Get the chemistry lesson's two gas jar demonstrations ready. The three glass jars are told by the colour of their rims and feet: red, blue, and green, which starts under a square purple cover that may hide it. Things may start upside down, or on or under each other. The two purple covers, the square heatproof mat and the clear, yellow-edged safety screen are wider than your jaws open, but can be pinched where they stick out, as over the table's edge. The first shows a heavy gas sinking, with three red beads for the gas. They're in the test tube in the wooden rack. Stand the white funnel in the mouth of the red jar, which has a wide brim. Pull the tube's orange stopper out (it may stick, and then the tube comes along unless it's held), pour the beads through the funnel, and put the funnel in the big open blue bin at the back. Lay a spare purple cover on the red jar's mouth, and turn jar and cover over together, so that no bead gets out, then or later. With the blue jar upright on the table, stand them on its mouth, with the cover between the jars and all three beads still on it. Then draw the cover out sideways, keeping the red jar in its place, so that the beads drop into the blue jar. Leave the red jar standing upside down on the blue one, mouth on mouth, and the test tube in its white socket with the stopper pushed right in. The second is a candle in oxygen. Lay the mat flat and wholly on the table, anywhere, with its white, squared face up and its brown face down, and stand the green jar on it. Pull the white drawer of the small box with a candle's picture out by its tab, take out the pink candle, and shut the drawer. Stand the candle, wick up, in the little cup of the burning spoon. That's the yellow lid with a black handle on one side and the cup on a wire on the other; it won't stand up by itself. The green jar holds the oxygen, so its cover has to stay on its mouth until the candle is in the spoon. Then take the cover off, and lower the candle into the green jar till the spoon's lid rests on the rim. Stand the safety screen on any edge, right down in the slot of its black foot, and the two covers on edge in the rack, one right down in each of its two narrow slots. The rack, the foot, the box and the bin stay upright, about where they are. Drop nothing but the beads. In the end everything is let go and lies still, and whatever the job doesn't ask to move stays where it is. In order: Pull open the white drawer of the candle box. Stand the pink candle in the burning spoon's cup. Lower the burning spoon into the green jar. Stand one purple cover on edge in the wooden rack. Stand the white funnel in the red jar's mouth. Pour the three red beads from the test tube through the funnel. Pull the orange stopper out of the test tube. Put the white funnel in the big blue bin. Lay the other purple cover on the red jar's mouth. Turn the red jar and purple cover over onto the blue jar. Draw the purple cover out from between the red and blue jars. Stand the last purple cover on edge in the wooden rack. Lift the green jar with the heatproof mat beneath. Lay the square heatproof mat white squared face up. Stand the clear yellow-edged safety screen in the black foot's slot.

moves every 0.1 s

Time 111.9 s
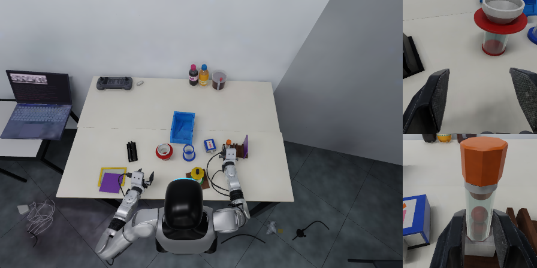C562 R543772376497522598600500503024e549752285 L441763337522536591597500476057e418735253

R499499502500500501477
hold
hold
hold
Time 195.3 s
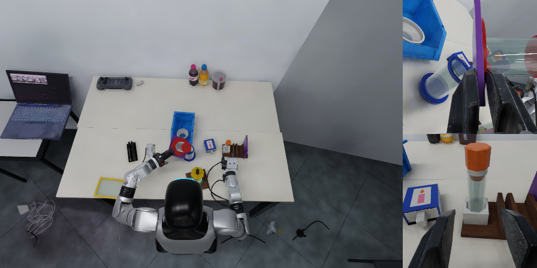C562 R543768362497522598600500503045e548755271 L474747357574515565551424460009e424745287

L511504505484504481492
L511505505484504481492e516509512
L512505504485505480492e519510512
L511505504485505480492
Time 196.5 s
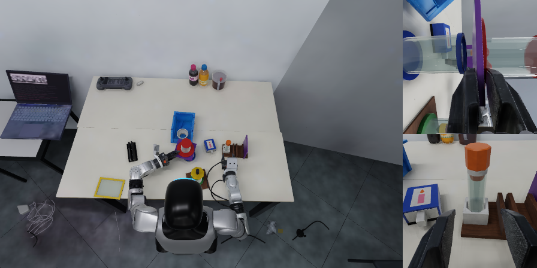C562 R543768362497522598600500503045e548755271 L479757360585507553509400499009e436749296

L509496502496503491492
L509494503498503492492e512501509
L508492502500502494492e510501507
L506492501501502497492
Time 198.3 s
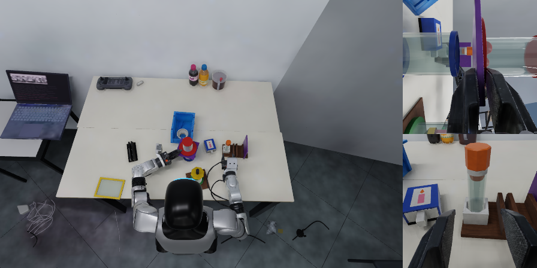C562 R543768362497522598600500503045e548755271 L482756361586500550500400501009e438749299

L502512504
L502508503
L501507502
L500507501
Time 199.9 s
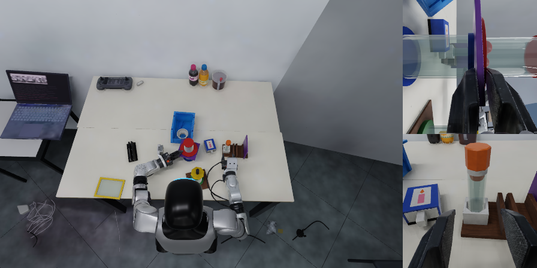C562 R543768362497522598600500503045e548755271 L483760362586501550500400501009e439748301

hold
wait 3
R495498501500495501530 L499501500500500500514
R489495501500490501530 L499501500500500500514
R482491501501484501517 L500501499500500500511
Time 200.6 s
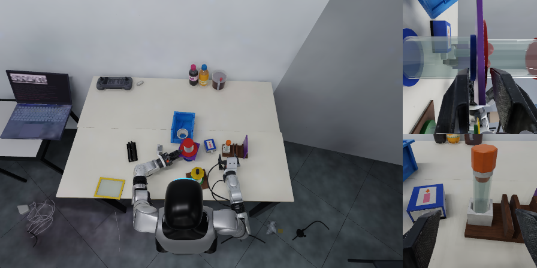C562 R541767362491522597600500510073e549754271 L483761362586502551501400501020e439748301

R477488501501481501500
R473486501501478502500 L498499497
R471486501501477502500 L495499495
R472487500501477502500 L492499493
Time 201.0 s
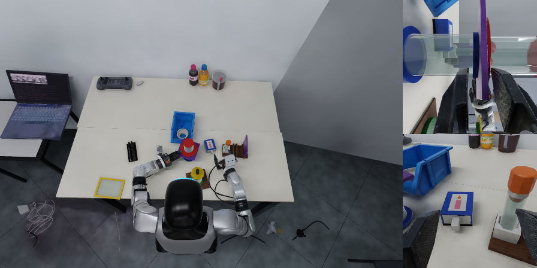C562 R532762363466520592594500535074e553751274 L482762361586503551502400502021e438749300

R473489500501478502500 L490498493
R474489500500478502500 L493496496
R475487500501477502500 L496496498
R475487500501477502500 L498496500
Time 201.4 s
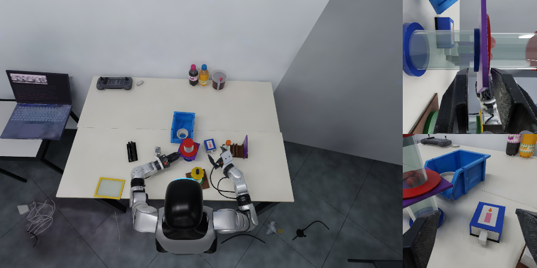C562 R522758363441518579580501559074e556749280 L480762359586502550502400502021e437749298

R476488500500478502500 L498497500
R476488500500478502500 L498497500
R476488499500478501500 L499497500
R477489499500479502500 L499498500
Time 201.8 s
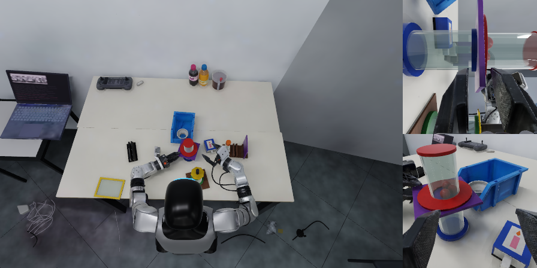C562 R513753363422517560561501579074e556746288 L480761359586501551501400501021e437749298

R480490500500481502500
R486492500500486502500
R489493501500488502500
R490492501501490501500
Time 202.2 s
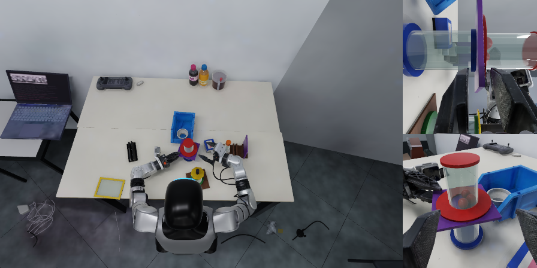C562 R507751363412516545546502589074e555744294 L480761359586501551501400501021e437749298

R491492502501491501500
R492493501501493501500
R494495501501495501500
R495494502501495501500
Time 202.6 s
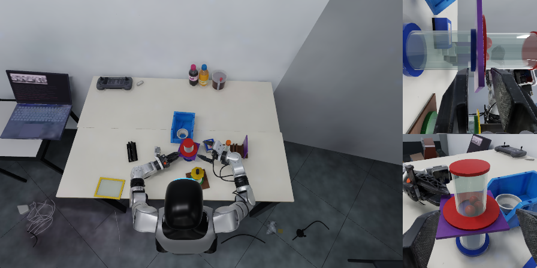C562 R504750363408515537538502593074e553743298 L480761359586501551501400501021e437749298

R494493502501494501500
R493492503501494501500
R496495502501496501500
R498496502
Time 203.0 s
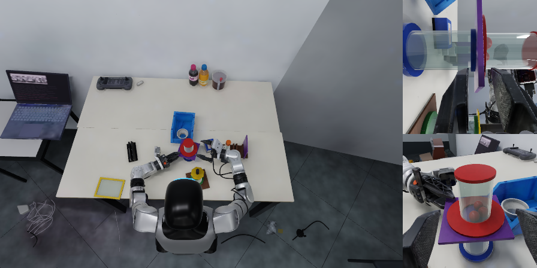C562 R503749363406515531532502595074e552742300 L480761359586501551501400501021e437749298

R500496502
R500495503
R500495503
R500495503
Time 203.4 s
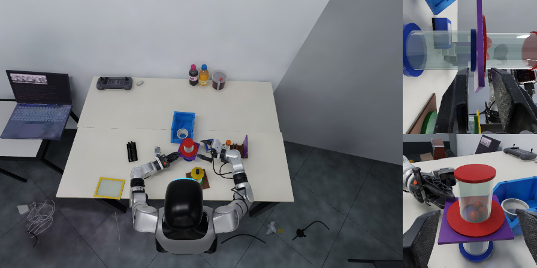C562 R503749363406515531532502595074e552742301 L480761359586501551501400501021e437749298

R500496502
R500497501
R500498501
R500498501
R500498501
hold
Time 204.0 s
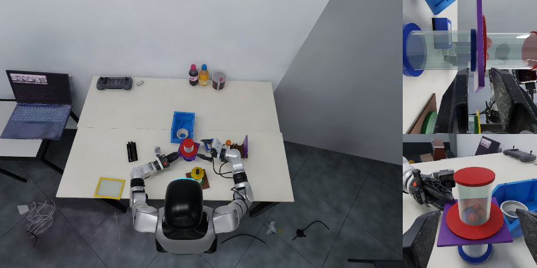C562 R502748363406514531532501595074e551742301 L480761359586501551501400501021e437749298

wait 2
R490502503
R481504506
R482505505
R485508504
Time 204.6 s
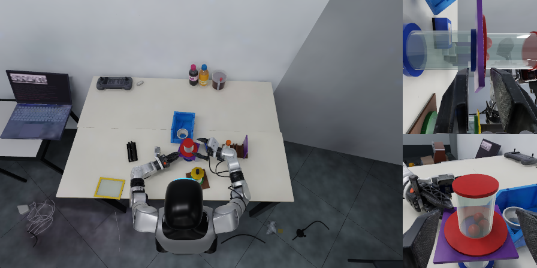C562 R497748365406513531531501595074e549742303 L480761359586501551501400501021e437749298

R486507504
R484506504
R487506503
R490505502
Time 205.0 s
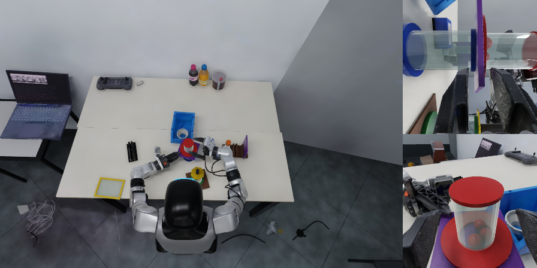C562 R493749366406513531532501595074e546743305 L480761359586501551501400501021e437749298

R491505501
R492504502
R490504501
R491503502
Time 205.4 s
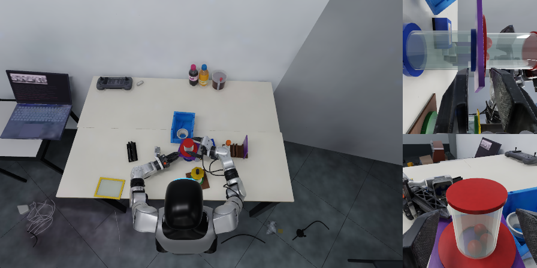C562 R490750367406513531532501595074e544743306 L480761359586501551501400501021e437749298

R492503501
R496503500500500498460 L500500500500500501479
R497503499500500499460 L500500500500500501479
R498502498500499499460 L500499500500500501490
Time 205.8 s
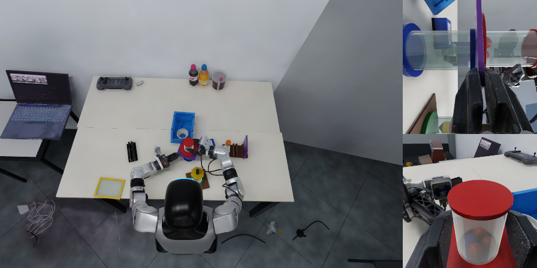C562 R489750368406513532532501595047e543743306 L480761359586501551501400501005e437749298

R498502498500499499460
R498503498500499499460
R499503498500499499460
R499502498
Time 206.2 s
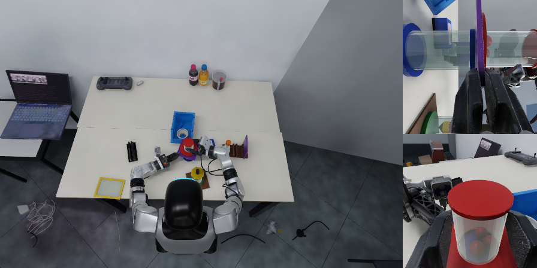C562 R489750368406513532532501595047e543743306 L480761359586502551501400501005e437749298

R499502499
R500502499
R500502500
hold
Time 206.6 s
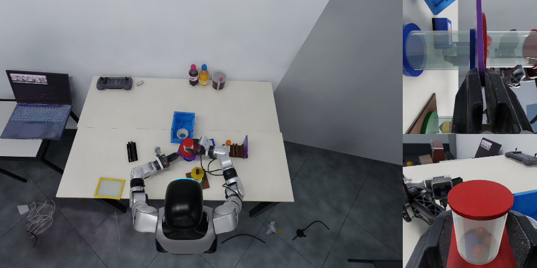C562 R489750368406513531532500595047e543742306 L480761359586502551501400501005e437749298

R500502500
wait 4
R501499499
R501497498
R501497498 L498499499
R501498498 L496498498
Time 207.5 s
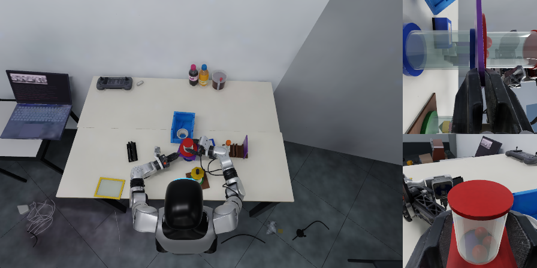C562 R489750367406514531532501595047e544742306 L479761359586502551501400501005e436749298

R501498500 L489498494
R502498500 L483499491
R502499501 L479499489
R503498501 L479499489
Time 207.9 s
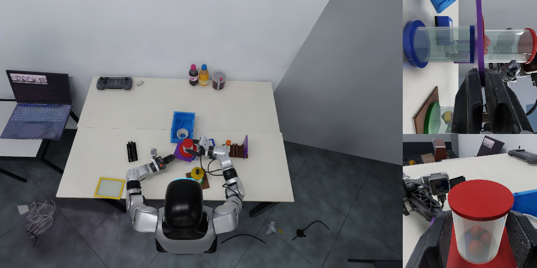C562 R488750367406514530530501595048e544742306 L474761356586502551501400501005e433749295

R502498501 L479499488
R502498501 L480499488
R501498501 L480499488
R500498501 L480499489
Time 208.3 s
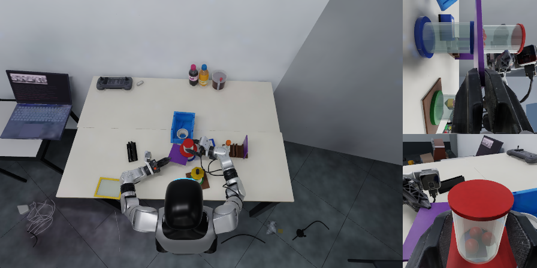C562 R489750367406514531531501595048e544743306 L467761352586502551502400501005e429748292

R500497501 L479499489
R500498501 L479499489
R500498501 L478499488
R500498500 L479499488
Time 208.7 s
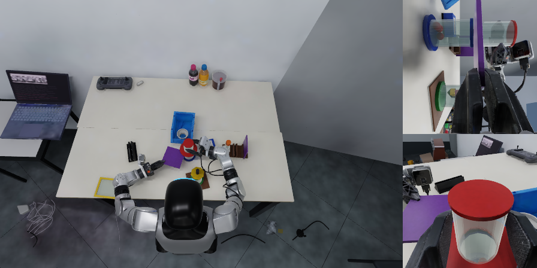C562 R489750367406514531531501595048e544742306 L460760348586502550502400501005e425746289

R499498500 L484500491
R499498500 L487500492
R499498500 L488499493
R499498500 L488499494
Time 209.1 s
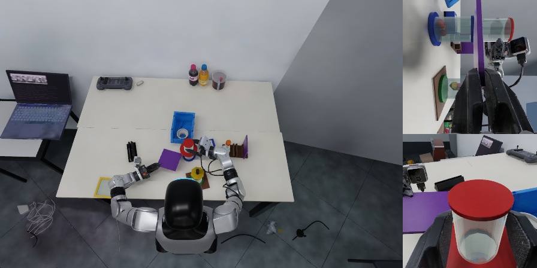C562 R489750367406514531531501595048e544742306 L456761345586503550502400501005e423744288

L489499495
L491499496e492492497
L494499498e494494498
L496498500
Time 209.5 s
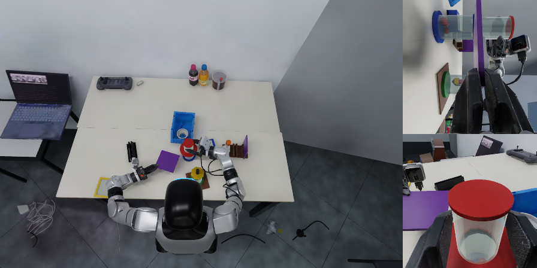C562 R489750367406514531531501595048e544743306 L454761343587504550503400502005e421742287

R500501500 L499497501501498497496
R500503500 L498497501
R500504500 L498497502
R500506500 L498495502
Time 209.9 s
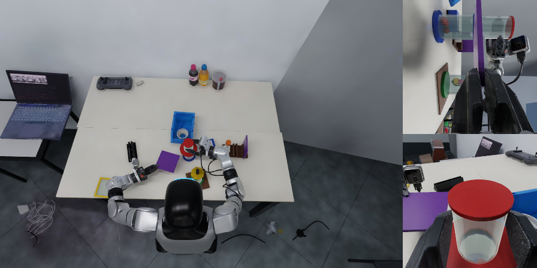C562 R489750367406514531532500595048e544743306 L454761343586503550502400502005e421742286

R500507500 L498496502
R500508499 L498497502
R500507499
R500505499
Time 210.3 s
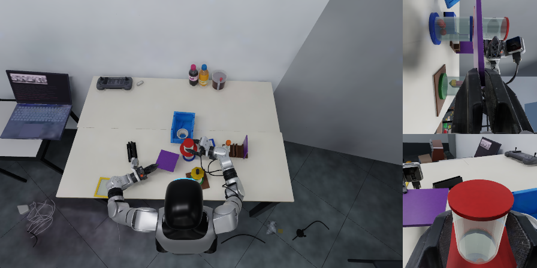C562 R489751368406513532532500595048e543743306 L453760344586501551501400501005e421742286

R500505498
R500504498
R500504498
R499503499
R499503499
R500503499
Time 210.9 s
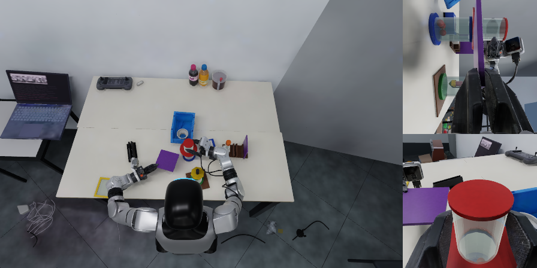C562 R489751368406513532532500595048e543743306 L453760344586501551501400501005e421742287

R500503499
R500503499
R500503499
R500503500
R500502500
R500502500
R500502500
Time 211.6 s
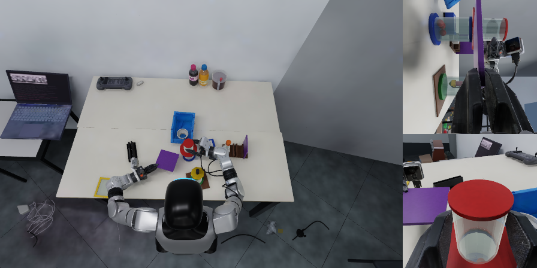C562 R489751367406513531532500595048e543743306 L453760344586501551501400501005e421742286

hold
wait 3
R500501500499500500527 L498497497503501504496
R500501500499500500527 L495494495506502508496
R501500500500500500523 L493489493511504512496
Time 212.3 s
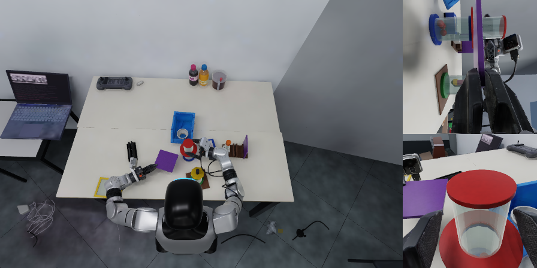C562 R489754367406516531532503595071e543743306 L452759343586504550506400497005e419741285

R500493501503500501505 L492488493513505515496
R513490497503500501500 L495488493515506516496
R526489492 L499488495516507516496
R536487488 L504490497515507515496
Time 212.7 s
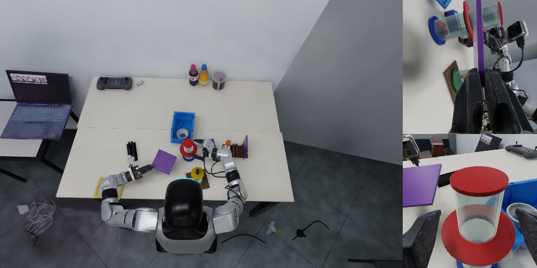C562 R495753365406516531532501595073e547743303 L451755341589511545523405479005e416737283

R537487485501500501500 L505492498515507515496
R529487488 L505495498511505511496
R525489482503498496460 L504496499511505511496
R523492475504497493460 L504495499511505510496
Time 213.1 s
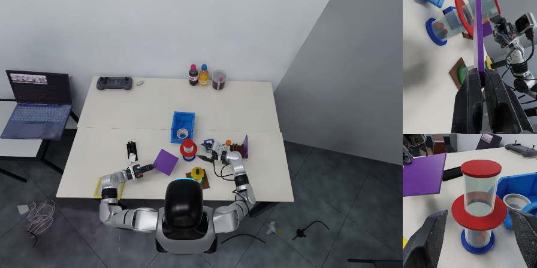C562 R505751359407519530531499595050e555741298 L453753340590517540533412465005e415736282

R524494470505496490468 L504496500511505511496
R524489472505495487487 L506495500513506512496
R527485475506495484500 L506494499514507514496
R529480484506496481500 L507492499516508516496
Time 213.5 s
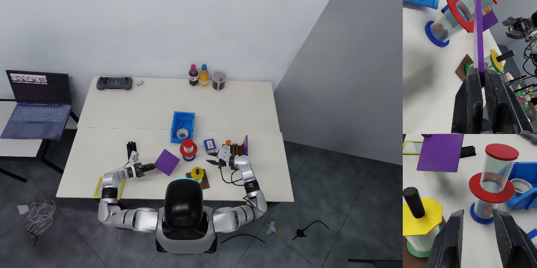C562 R514749349410535526523488597028e564735290 L455751339590524536541424450005e414734282

R529476491505497481500 L508492500517508516496
R524470494505498480500 L509492501518508515496
R519466492506499480500 L509492502518508515496
R507463487506499482500 L509492502517509515496
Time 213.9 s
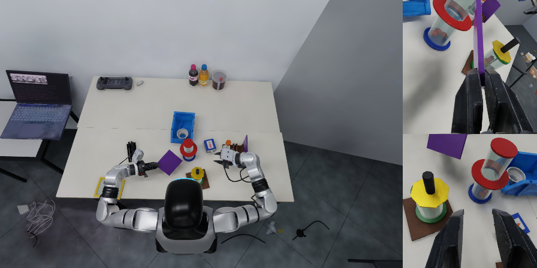C562 R522739346421556525514477596028e569724289 L458748339589532532545442432005e413732283

R499461485505499484500 L510492502516509514496
R496470488504500490500 L507496501511507510496
R497476490503501492500 L508496500512508510496
R498479491502502493500 L510496501514509511496
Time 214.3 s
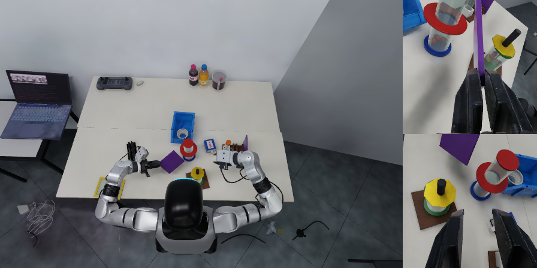C562 R519729341429565525507471595028e571715289 L461746339588539528544459420005e413730285

R500483495502502495500 L513494501516511513496
R502492499 L514494502516512513496
R504498502 L514494502516512514496
R504497503 L514495502516512513496
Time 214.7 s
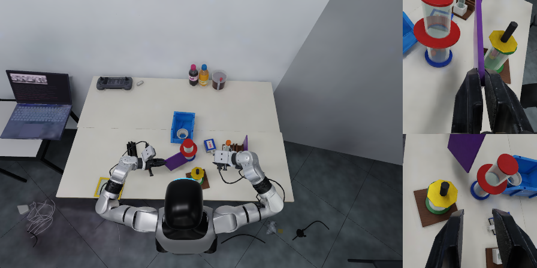C562 R519727339431568526506470595028e571712289 L466743340586546523535481408005e413727289

R504497503 L513496501516512513496
R504497503 L514495502516512513496
R504497503 L516494503516512513496
R503498502 L519494504516512513496
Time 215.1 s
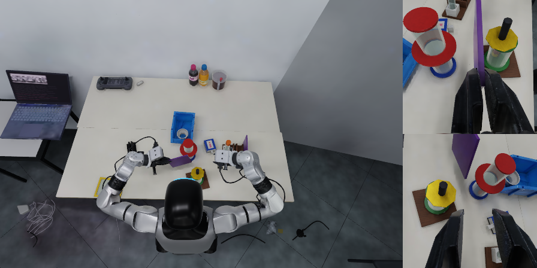C562 R519726340431567527507470595028e571712289 L472740340582554519520503402005e415725294

L526493505516513512496
L533492506515513512496
L522497505509508508496
L519499505506505507496
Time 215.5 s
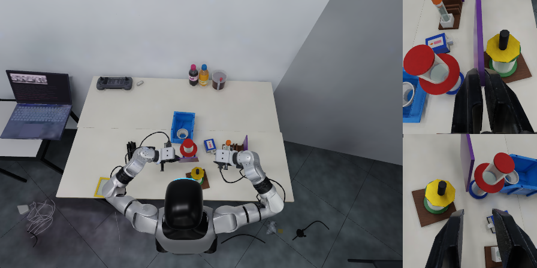C562 R520726340431567527508470595028e571712289 L481737341578561515504519402005e419722303

L518498507506504505496
L522494508507505505496
L518497508506503504496
L512498508504501503496
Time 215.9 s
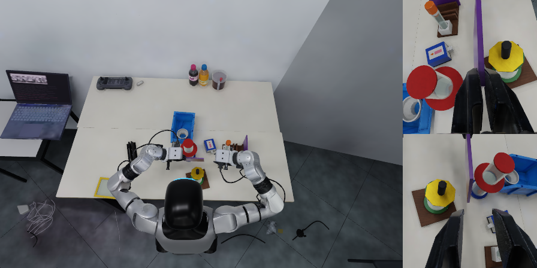C562 R520726340431567527508470595028e571712289 L488735341576564512495525403005e423720308

L510498507504500502496
L509497507504500502496
L509496507504500502496
L508496508504500501496
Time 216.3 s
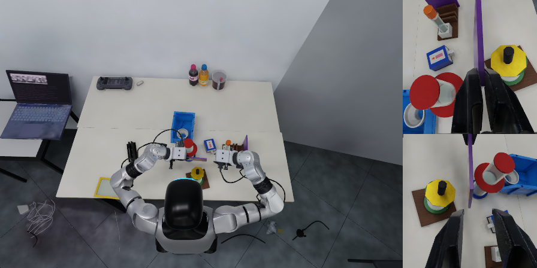C562 R520726340431567527508470595028e571712289 L492735342575565512492527404005e426719311

L508496508504500501496
L508496507504501501496
L507496506504501501496
L504497506
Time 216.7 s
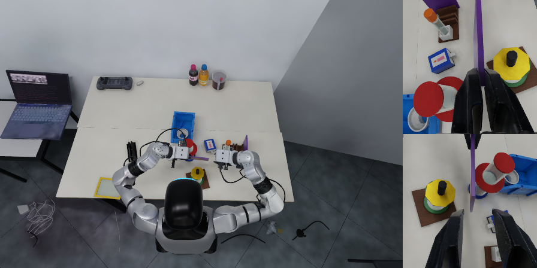C562 R520726340431567527508470595028e571712289 L494734342574567512489529405005e428718313

L503497506
L502497505
L502497505
L502496505503499499496
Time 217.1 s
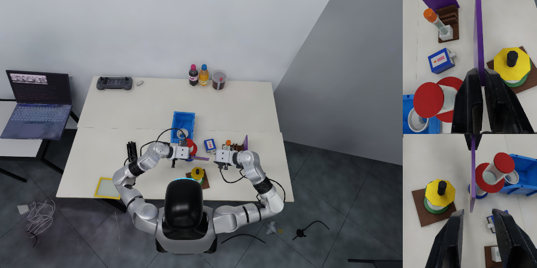C562 R520726340431567527508470595028e571712289 L494734343574567512489529405005e428718313

L501496505
L501497505
L501497503
L500498502
